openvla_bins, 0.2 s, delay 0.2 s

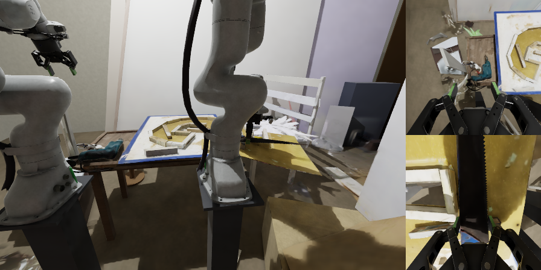R 252 31 972, 0 93 36, -27 34 -90, 73. L -639 -280 807, -6 65 76, 99 -5 12, 88. Camera 414, 0 -93 -36

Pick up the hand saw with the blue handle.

127 120 127 129 127 127 93 148 129 134 125 135 133 255
